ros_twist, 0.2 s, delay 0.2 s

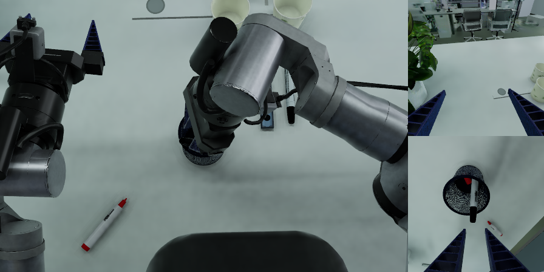R 358 19 160, -6 23 -97, -97 -23 0, 34. L 535 226 234, 95 -13 -27, -14 -99 0, 103. Camera 114 6 1129, 24 -1 -97, -3 -100 0

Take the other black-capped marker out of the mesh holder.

right_twist: {linear: {x: 0.004, y: 0.010, z: -0.036}, angular: {x: -0.04, y: -0.01, z: -0.21}}
right_gripper: {position: 0.034}
left_twist: {linear: {x: 0.000, y: 0.000, z: 0.000}, angular: {x: 0.00, y: 0.00, z: 0.00}}
left_gripper: {position: 0.103}
